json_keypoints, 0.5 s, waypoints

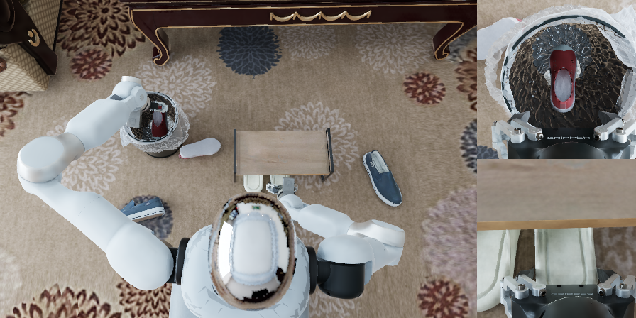R 363 -171 17, 50 1 -86, 1 -100 0, 91. L 587 365 288, 32 1 -95, 8 100 4, 100. Camera -4 26 1546, 30 0 -96, 2 -100 1
{"right": {"points": [302.8, -172.4, 120.3, 362.6, -116.1, 16.8, 364.0, -226.7, 16.5]}, "left": {"points": [548.8, 364.0, 402.0, 591.9, 425.0, 290.6, 582.8, 305.9, 286.0]}}

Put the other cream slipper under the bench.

{"right": {"points": [301.5, -172.7, 119.6, 362.1, -115.5, 16.9, 363.5, -226.8, 16.1]}, "left": {"points": [557.1, 364.4, 383.7, 599.9, 419.3, 272.2, 591.8, 312.5, 268.0]}}
